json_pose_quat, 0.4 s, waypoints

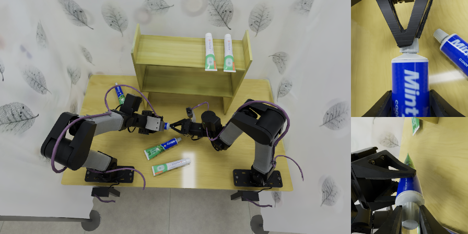R 207 50 91, 22 94 -28, 18 -32 -93, 16. L 218 111 76, 16 -73 -67, -93 13 -36, 34. Camera -177 41 924, 46 0 -89, 3 -100 1
{"right": {"position": [0.207, 0.050, 0.091], "rotation": [0.584, -0.799, -0.009, -0.142], "gripper": 0.016}, "left": {"position": [0.218, 0.111, 0.076], "rotation": [0.170, 0.546, -0.732, 0.370], "gripper": 0.034}}

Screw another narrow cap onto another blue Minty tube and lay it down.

{"right": {"position": [0.209, 0.049, 0.094], "rotation": [0.601, -0.748, 0.270, 0.076], "gripper": 0.002}, "left": {"position": [0.223, 0.110, 0.078], "rotation": [0.161, 0.544, -0.730, 0.381], "gripper": 0.013}}
